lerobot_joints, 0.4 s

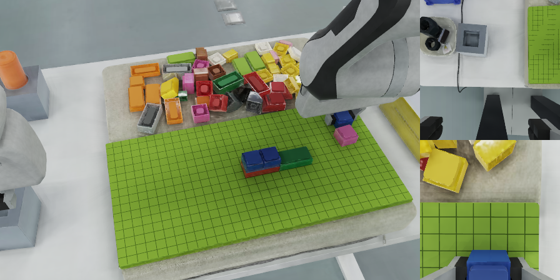R joints -3 25 -5 -128 4 153 32, 538 -332 22, 0 0 -100, 2 -100 0, 31. L joints 0 -37 0 -159 1 121 44, 328 251 245, -1 2 -100, 0 -100 -2, 78. Camera 60 41 621, 62 -14 -78, -22 -98 0
{"right_j1.pos": -3.4, "right_j2.pos": 25.4, "right_j3.pos": -4.9, "right_j4.pos": -127.7, "right_j5.pos": 4.2, "right_j6.pos": 152.8, "right_j7.pos": 32.4, "right_grip.pos": 40, "left_j1.pos": 0.2, "left_j2.pos": -37.4, "left_j3.pos": -0.4, "left_j4.pos": -159.2, "left_j5.pos": 0.9, "left_j6.pos": 120.9, "left_j7.pos": 44.4, "left_grip.pos": 100}

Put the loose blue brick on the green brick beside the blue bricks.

{"right_j1.pos": -3.4, "right_j2.pos": 21.3, "right_j3.pos": -5.0, "right_j4.pos": -128.3, "right_j5.pos": 3.2, "right_j6.pos": 149.4, "right_j7.pos": 30.4, "right_grip.pos": 0, "left_j1.pos": 0.2, "left_j2.pos": -37.4, "left_j3.pos": -0.4, "left_j4.pos": -159.2, "left_j5.pos": 0.9, "left_j6.pos": 120.9, "left_j7.pos": 44.4, "left_grip.pos": 100}
